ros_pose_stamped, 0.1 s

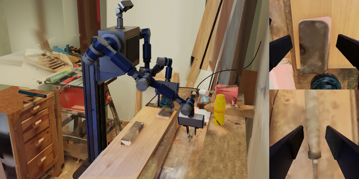R 586 -79 25, 2 47 -88, 100 -3 1, 41. L 381 3 142, -1 -25 -97, -100 2 0, 86. Base. Camera 780 -1661 884, -33 88 -34, 94 35 0
right_pose: {position: {x: 0.5856, y: -0.0793, z: 0.0249}, orientation: {x: -0.695, y: -0.678, z: -0.175, w: 0.166}}
right_gripper: {position: 0.0409}
left_pose: {position: {x: 0.3813, y: 0.0029, z: 0.1416}, orientation: {x: 0.693, y: -0.710, z: 0.085, w: 0.090}}
left_gripper: {position: 0.0860}
base: {forward: 0.0000, left: 0.0000, turn_left: 0.000}

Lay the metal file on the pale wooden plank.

right_pose: {position: {x: 0.5846, y: -0.0787, z: 0.0214}, orientation: {x: -0.694, y: -0.678, z: -0.173, w: 0.167}}
right_gripper: {position: 0.0000}
left_pose: {position: {x: 0.3820, y: 0.0021, z: 0.1423}, orientation: {x: 0.693, y: -0.710, z: 0.086, w: 0.090}}
